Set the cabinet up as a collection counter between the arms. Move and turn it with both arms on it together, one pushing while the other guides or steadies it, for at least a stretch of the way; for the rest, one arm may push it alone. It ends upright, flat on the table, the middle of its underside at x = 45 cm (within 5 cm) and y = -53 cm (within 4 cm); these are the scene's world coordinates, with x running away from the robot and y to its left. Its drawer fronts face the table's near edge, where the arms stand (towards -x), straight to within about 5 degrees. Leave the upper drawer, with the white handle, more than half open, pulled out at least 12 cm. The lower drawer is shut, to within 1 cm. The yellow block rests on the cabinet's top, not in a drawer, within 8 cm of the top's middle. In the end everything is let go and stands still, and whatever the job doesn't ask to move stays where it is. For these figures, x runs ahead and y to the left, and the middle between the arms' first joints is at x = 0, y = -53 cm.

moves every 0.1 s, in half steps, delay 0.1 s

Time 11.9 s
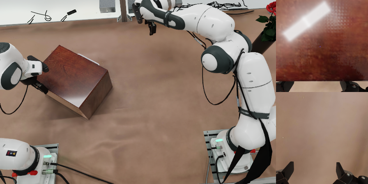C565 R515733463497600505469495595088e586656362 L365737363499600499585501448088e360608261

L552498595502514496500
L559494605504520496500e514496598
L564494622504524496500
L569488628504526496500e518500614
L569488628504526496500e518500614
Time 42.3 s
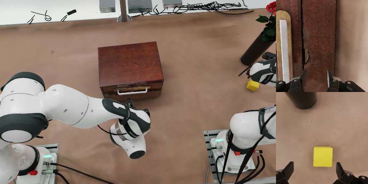C565 R674756385510598518590499456088e634607306 L484754352488549586506587451044e414631300

R498502498 L496568518
R498502498 L498560528
R498502498 L503550534
R498502498 L504536543
R496502498 L502526546
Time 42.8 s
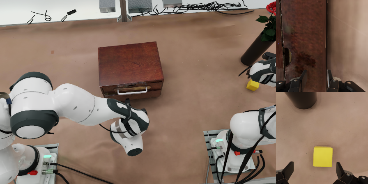C565 R674756385510598518590499456088e634607306 L482765357489548587505588452044e418637303

R496502498 L502520542
R496502498 L501516538
R498502498 L502514522
R496502498 L501512508
R496502498 L506498482
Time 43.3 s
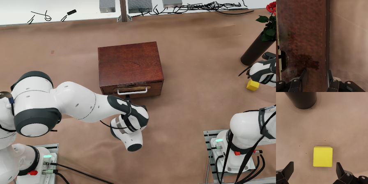C565 R674756385510598518590499456088e634607306 L482767362489548587506588452044e418638305

R498502498 L508486456
R498502498 L513454437
R496502498 L515422421
R496502498 L516380435
R496502498 L516350455
R496502498 L514346479
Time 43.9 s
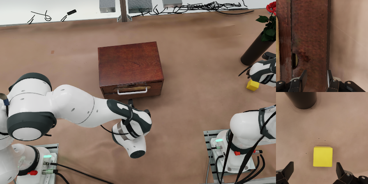C565 R674756385510598518590499456088e634607306 L487761354490549587508587452044e418636302

R496502498 L509354493496498506500
R498502498 L500392498496498506505
L492430495494498505505
L487468493492498505505
L483492493491496507500
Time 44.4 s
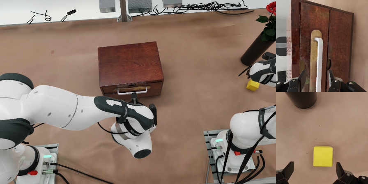C565 R674757385509598518590499456088e634607306 L493735352491547588508588454048e409625294

L481502492491496507500
L481504492491498507500
L483504493491498507500
L483504493491498507500
L483504493491498507500
L483504493492498505500
L483504493492498505500
L484502495492498505500
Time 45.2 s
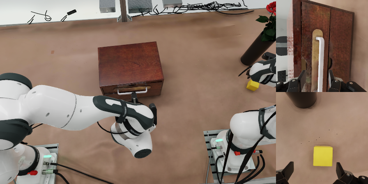C565 R674757385509598518590499456088e634607306 L492734352491548587508588453049e408624294

L486502495494498503500
L488500495494498503500
L489500493494498503500
L489500493494498503500
L489500493494498503500
L488500495494498503500
L488500495494498503500
L490498497
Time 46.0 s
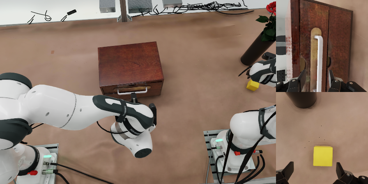C565 R674757385509598518590499456088e634607306 L491735352489549587507587452049e408624294

L492496497
L494496498
L494496498
L496496500
L496496500
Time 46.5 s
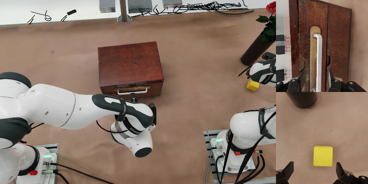C565 R674757385509598518590499456088e634607306 L491735351488550586507587451049e408624295

L498498500
L498498498
R508512499 L496504506
R518524498500504500500 L495510514
R526546498 L493522532500502500495
R534566503 L492534545500502500495
R535584509499502494493 L495542556500502500492
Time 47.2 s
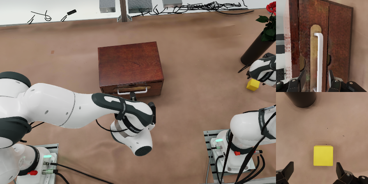C565 R674758385506598519589503454088e633608309 L489735353487550586507587450046e407624295

R537594515497500490493e487550672 L501548562
R536588521495500490492e496552660 L506544553
R532584521493500489500e508552641 L511538541500506498500
R531568517493500491460 L518528526502506498460
R531548513493500493460 L521518516502506496460
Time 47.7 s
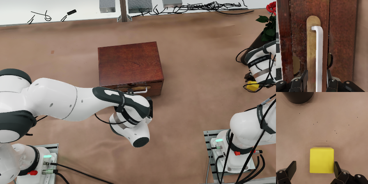C565 R675768385507598520589503454079e631611325 L486740361486551585506586450041e408626299

R527528510496500496460 L523512510502506496460
R523514510498500496460 L523512510502506496475
R519510510500500496460 L521506512504504496488
R517510507498500496460 L521506512504504496487
R517510509498500496460 L521506512504504496487
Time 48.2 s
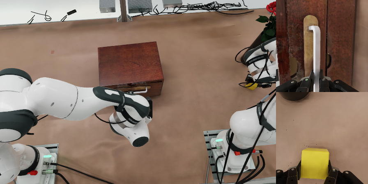C565 R677772386508598518589501454052e632614331 L486741361486551585506586449013e408626299

R517510509 L521506512504504496490
R517510509 L521506512504504496490
R517510509 L521506512504504496490
R517510509 L521506512504504496490
R515498509 L521506512504504496490
R511484507 L521506510504504496490
R496458506 L521506508504504496490
R476434502 L524506504504504496490
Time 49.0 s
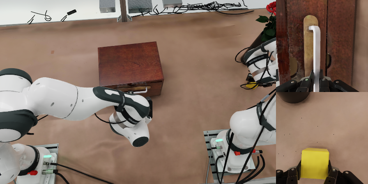C565 R679771387510598518589499455052e632614330 L486741361486551585506586449013e408626299

R458434496 L524506504504504496490
R425426490503504506490e525456346 L524506502504504496490
R403420486505504510490e531458324 L524506498504504496490
R393418483505504510490e527464320 L524506496504504496490
R385420484505504508490e517472327 L525506492504504496490
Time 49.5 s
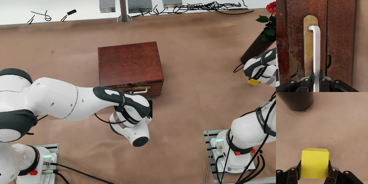C565 R676763390513598515589495455052e632610320 L486741361486551585506586449013e408626299

R387422486507504507490 L525506488504504496490
R391430489508502505490 L525506484504504496490
R417450487504502504490 L526506482504504496490
R421458485 L526506478504504496490
R423462485 L526506474504504496490
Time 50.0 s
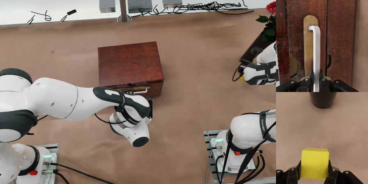C565 R657752390510598518589499455052e633607300 L486741361486551585506586449013e408626299

R413460489 L527508470502504496490
R427466488 L527508470502504494490
R421464487 L527508468502504494490
R417462487 L527508464502504494490
R407458488 L529508460501504494490
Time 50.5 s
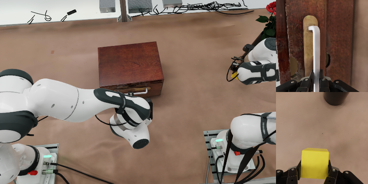C565 R644747391509598517589499454052e631607293 L486741360486550585505586450013e408626299

R421462487 L529508462501504494490
R419462487 L529508460501502494490
R417462487 L530510458501502494490
R407460488 L530510456501502494490
R421464487 L529510460501502494490
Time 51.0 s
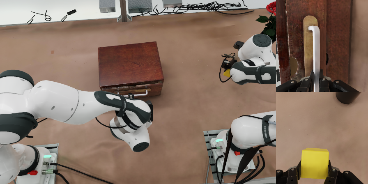C565 R630742392510598517589499455052e630607287 L487741357486550586505587451013e409626298

R420462491 L529510460499502494490
R420458493 L530510458499502494490
R410454496 L530510456499504494490
R426460498 L529512460499504494490
R424458500 L530512458499504494490
